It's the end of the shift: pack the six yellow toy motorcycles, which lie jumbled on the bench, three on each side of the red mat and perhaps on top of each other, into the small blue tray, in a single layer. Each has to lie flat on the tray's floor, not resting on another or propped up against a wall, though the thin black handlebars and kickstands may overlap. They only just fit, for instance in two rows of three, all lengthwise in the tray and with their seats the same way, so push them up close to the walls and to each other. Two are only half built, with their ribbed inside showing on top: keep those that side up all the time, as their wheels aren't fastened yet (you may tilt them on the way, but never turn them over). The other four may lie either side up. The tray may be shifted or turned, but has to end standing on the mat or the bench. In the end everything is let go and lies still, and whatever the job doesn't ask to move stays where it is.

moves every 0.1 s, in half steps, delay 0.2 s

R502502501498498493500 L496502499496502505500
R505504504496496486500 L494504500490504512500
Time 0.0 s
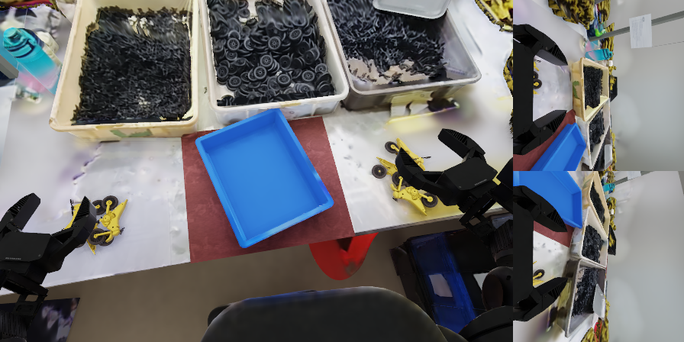C569 R581627324460527588591501541095e596649202 L414630297506529596600499494095e443649176

R513508506490492470500 L484508499479508527500
R516512509486486456500e627446542 L475508499472514538500e370440488
R519510512483478445500e654414558 L471512500463522545500e343408493
R528520512478476441500 L463518497458526550500
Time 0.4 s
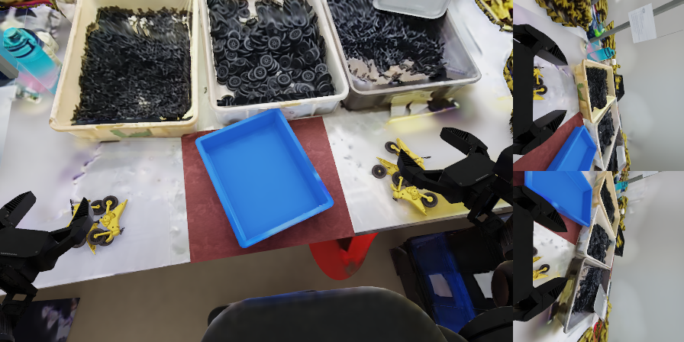C569 R582629325462541583587485547095e610641207 L411631297506542591598515487095e428641176

R530520513476470441500 L463516499458532548500
R528524512474466442500 L461518497457536546500
R530524513474464446500 L459520496456538543500
R530524511471462450500 L461522497455540539500
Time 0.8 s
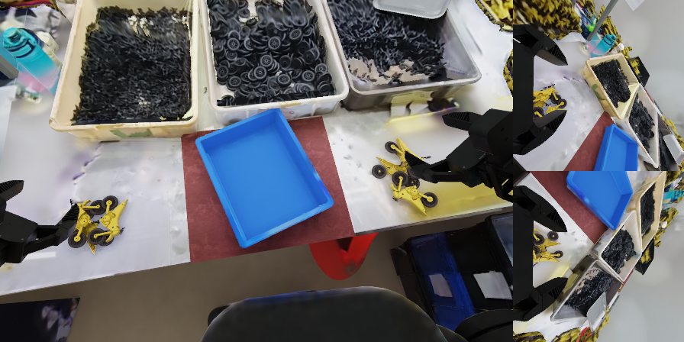C569 R588633327470569565562462569095e636618221 L404635297505569572581539457095e401618178

R532524512470460453500 L461520499456544535500
R531522514470456455500 L461520499455546532500
R534524512466456459500 L459520496455548526500
R532524512465454462500 L461518499456550522500
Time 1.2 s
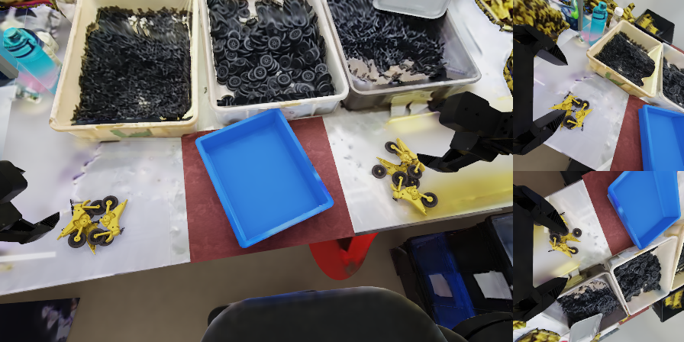C569 R593637330481589540522464591095e645593235 L397638296503590544550537421095e388596187

R531522514465454469500 L458516500459548519500
R531520514464456473500 L460514501459548513500
R528516512472464481500 L466512500467538507500
R522512511479474487500 L473510500475528505500
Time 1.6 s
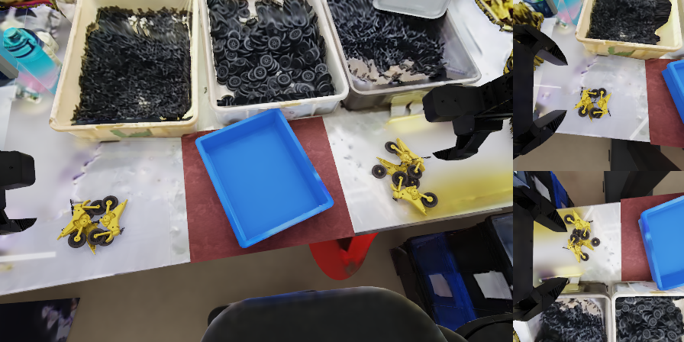C569 R598641331494599511481488598095e644581248 L390642295501599512510512401095e384586200

R515508507486486492500 L486508498485516502500
R507504504495494496500 L494504500494506500500
R502504499
hold
